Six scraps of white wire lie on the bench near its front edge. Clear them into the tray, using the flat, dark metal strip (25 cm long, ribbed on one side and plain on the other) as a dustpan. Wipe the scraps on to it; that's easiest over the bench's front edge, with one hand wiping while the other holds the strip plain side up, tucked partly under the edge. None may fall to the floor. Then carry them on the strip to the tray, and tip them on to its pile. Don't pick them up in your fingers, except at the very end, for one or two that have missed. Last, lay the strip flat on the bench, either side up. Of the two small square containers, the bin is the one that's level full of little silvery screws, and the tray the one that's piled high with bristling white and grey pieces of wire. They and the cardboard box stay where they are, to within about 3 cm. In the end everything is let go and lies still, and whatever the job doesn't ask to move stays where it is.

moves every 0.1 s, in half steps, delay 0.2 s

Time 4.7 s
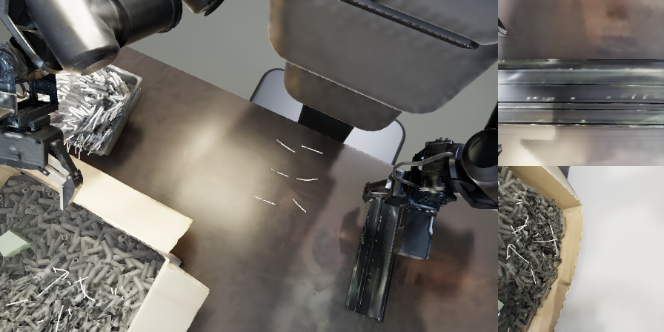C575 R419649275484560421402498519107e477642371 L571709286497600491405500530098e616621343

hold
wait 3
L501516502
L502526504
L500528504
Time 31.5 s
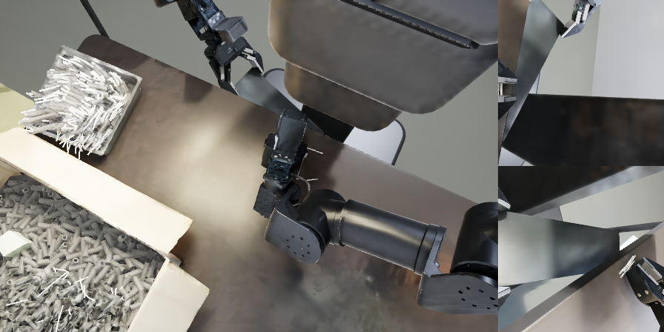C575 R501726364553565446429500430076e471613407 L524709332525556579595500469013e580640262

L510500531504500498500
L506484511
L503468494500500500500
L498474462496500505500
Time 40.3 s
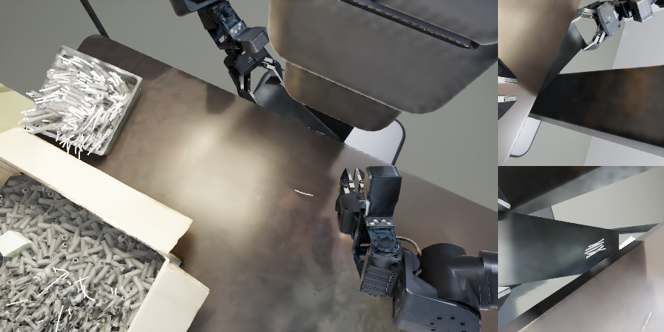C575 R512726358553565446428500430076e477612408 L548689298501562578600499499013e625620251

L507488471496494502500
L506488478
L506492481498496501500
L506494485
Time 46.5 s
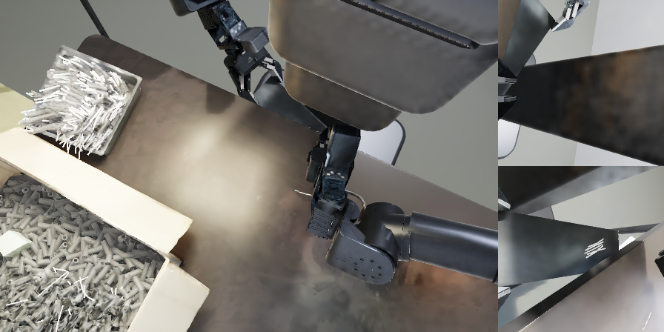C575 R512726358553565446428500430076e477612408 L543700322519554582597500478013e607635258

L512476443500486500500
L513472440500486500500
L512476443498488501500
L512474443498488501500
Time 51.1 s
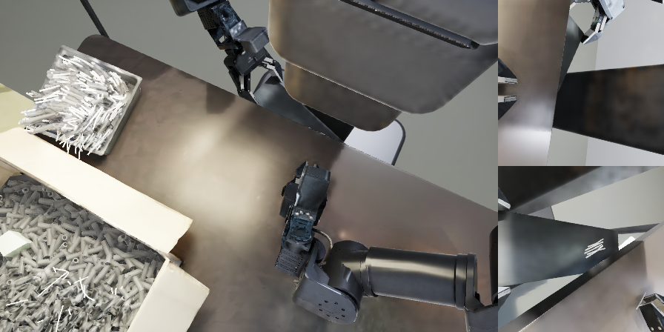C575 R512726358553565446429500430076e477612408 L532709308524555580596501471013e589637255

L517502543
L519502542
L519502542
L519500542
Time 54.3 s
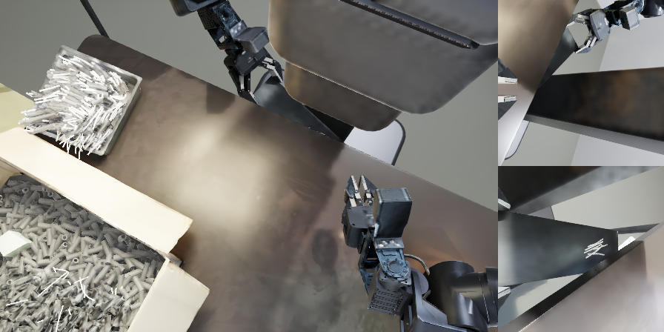C575 R512726358553565446429500430076e477612408 L550687294499554584600500501013e625619250

L502494487500496500500
L502494487
L502494487
L501494486500498500500
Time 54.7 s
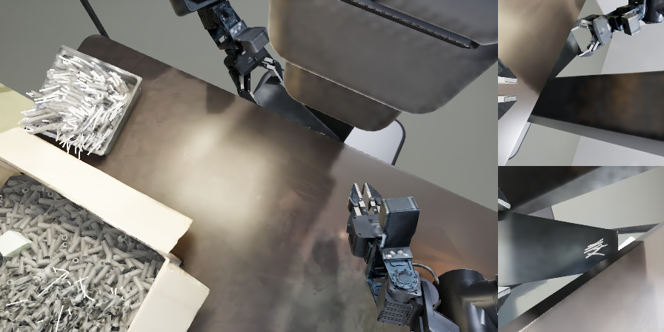C575 R512726358553565446429500430076e477612408 L551686290496555584600500504013e627617249

L502494487
L504498491
L503500496
hold
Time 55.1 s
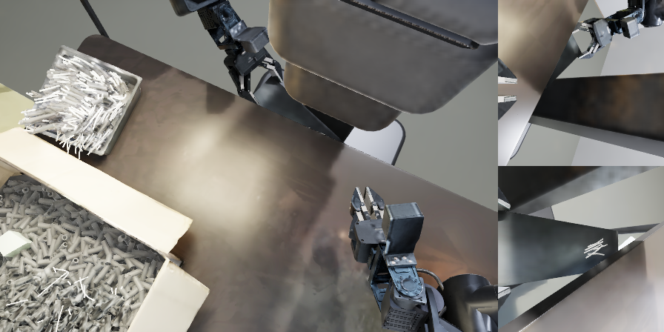C575 R512726358553565446429500430076e477612408 L551684288495554584600500506013e627616249

hold
R500500500500496500490
R500500500500492500490
R500500500499484498490 L499500498500498500508
R500500500497480499490 L500500500500498500508
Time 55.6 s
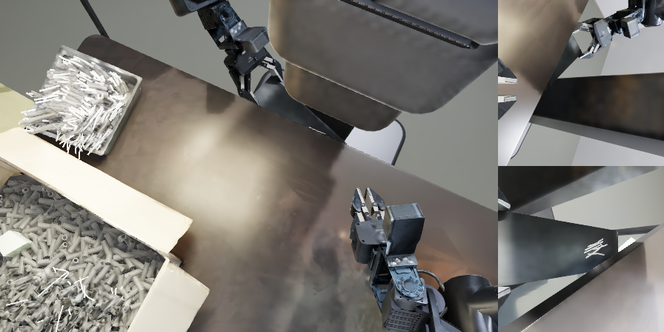C575 R513726358554565447430500429076e477613408 L551684288495554584600500506013e628616249

R496500497498478501490 L500500500500498500521
R499498498500478500490 L498500501500500500517
R498500496498478501490 L498500501500500500526
R499500498498478501490 L499500503500500500518
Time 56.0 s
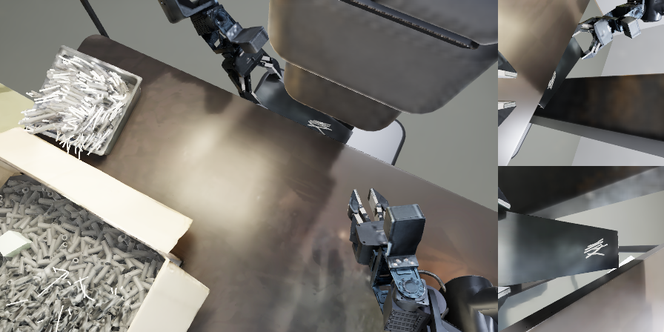C575 R513726359561565455440501420076e473613407 L551684287495555584600500506028e628615249

R498490496498484501490 L499500503500500500526
R498480496500488500490 L498500501500500500518
R501464502499492498490 L500500500500500500526
R498454501 L500500500500500500518
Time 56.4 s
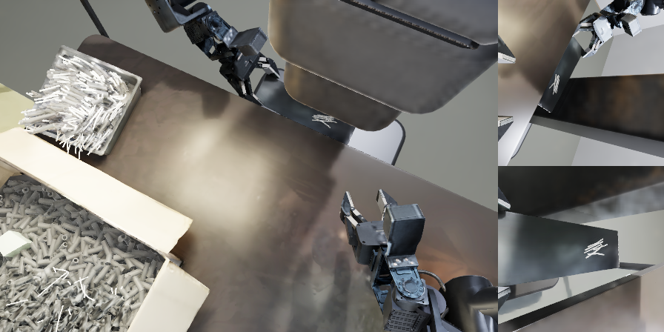C575 R513725359566565463451500413076e470613406 L551684287495555584600500506058e628615249

R500452504 L500500500500500500526
R501450506 L500500500500500500518
R501448506 L500500500500500500512
R498448505501502497490
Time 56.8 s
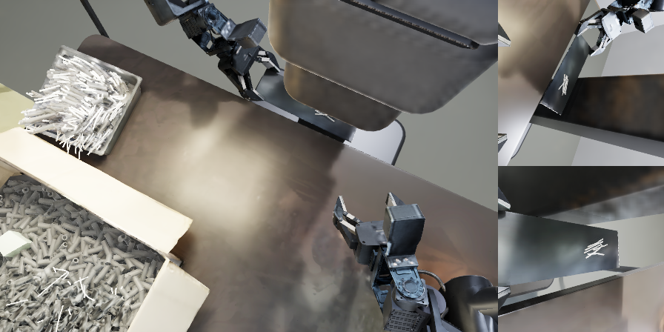C575 R513716358567564463453499412076e468606410 L551684287495555584600500506088e628615249

R488450507501508497490
R476454511500510500490
R462460514500516500490
R456464515502520499490
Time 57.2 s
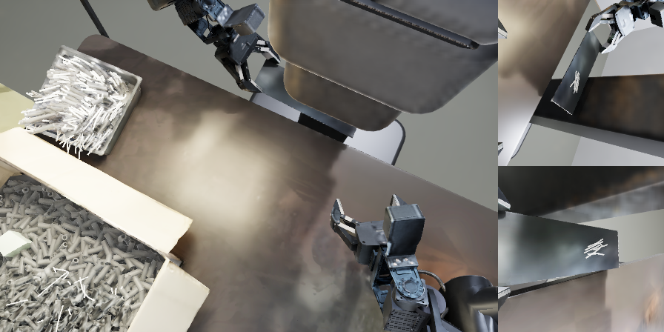C575 R511706359566563460449500414076e466597413 L551684287495555584600500506095e628615249

R451474518503522501490
R450476516500522500490
R448480517502522499490
R446480518503524501490
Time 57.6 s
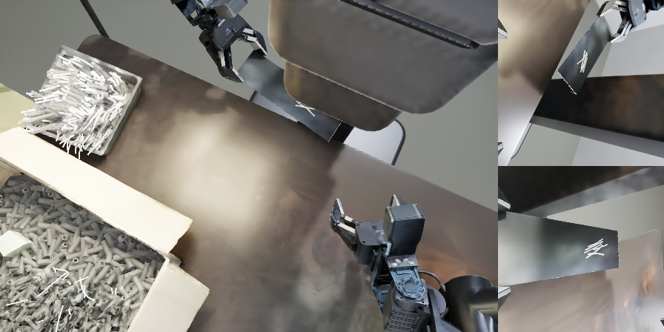C575 R502700360560563450436499423076e465589416 L551684287495555584600500506095e628615249

R448480517501524502490
R449480519501524502490
R448480517502524499490
R450480516502524499490
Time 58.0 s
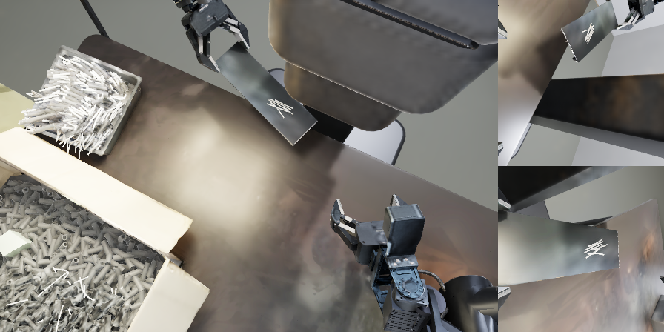C575 R491695363550563441424499435076e464584417 L551684287495555584600500506095e628615249

R448480517501522502490
R447478515501522502490
R447478515502524499490
R450480516502524499490
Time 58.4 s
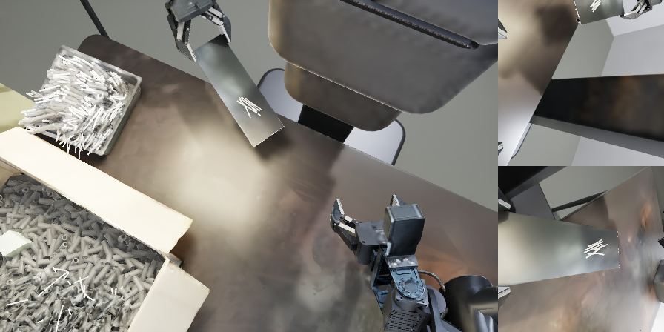C575 R480691365539563433414500450076e464579417 L551684287495555584600500506095e628615249

R450482516501524502490
R449480515501524502490
R450482516500524500490
R450484516500522500490
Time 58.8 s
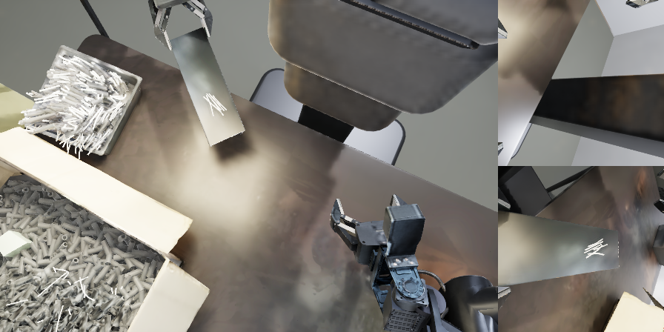C575 R469687367526563427406500466076e464576417 L551684287495555584600500506095e628615249

R449488515502522499490
R450490514502524499490e513492502
R452492513500522500490e515496503
R449494515501524502490
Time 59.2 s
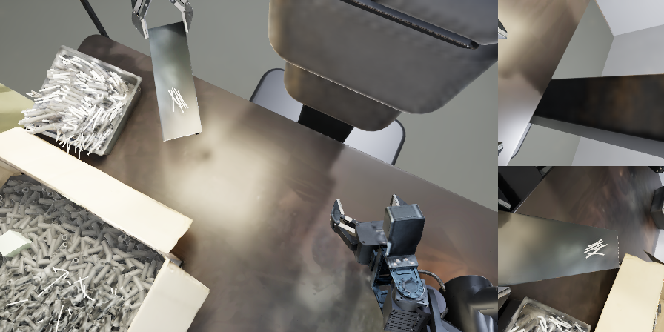C575 R458684370513563424401500484076e464573418 L551684287495555584600500506095e628615249

R448496513500524500490
R449498512500524500490
R452500513500522500490
R449502512500522500490
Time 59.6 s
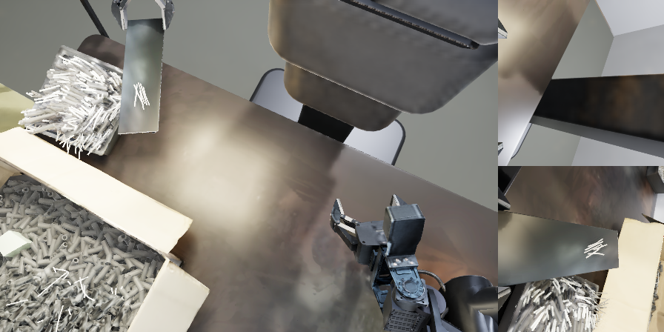C575 R446682372498564423400500502076e466572418 L551684287495555584600500506095e628615249

R449502512500522500490
R450500509500522500490
R450500509500522500490e511502503
R454500507500520500490e513502502
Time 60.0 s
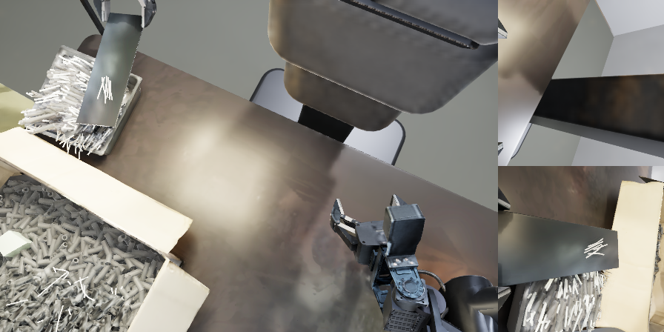C575 R436683375485564424402500520076e466573418 L551684287495555584600500506095e628615249

R470498503498514501490
R475498500498512501490
R473500501500512500490
R475498500500510500490
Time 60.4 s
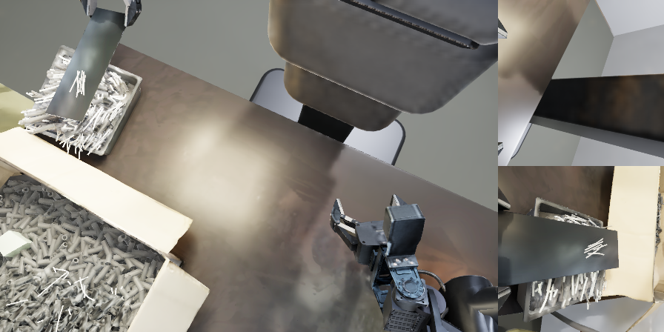C575 R428683378476564427405500532076e467573418 L551684287495555584600500506095e628615249

R479498500498508501490
R484498500498506501490
R487500501500506500490
R487500501
